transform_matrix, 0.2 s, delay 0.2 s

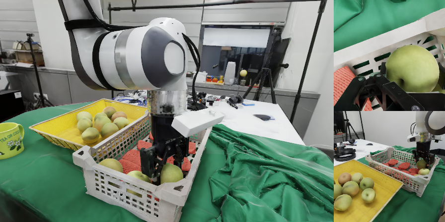R 385 -182 68, -11 -13 -99, -95 31 7, 70. Camera 93 -297 357, 86 38 -34, 42 -91 5
matrix: -0.296 -0.948 -0.115 0.385 -0.942 0.310 -0.126 -0.182 0.155 0.071 -0.985 0.068; gripper: 0.070

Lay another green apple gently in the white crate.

matrix: -0.294 -0.949 -0.115 0.387 -0.943 0.307 -0.127 -0.182 0.156 0.071 -0.985 0.067; gripper: 0.031
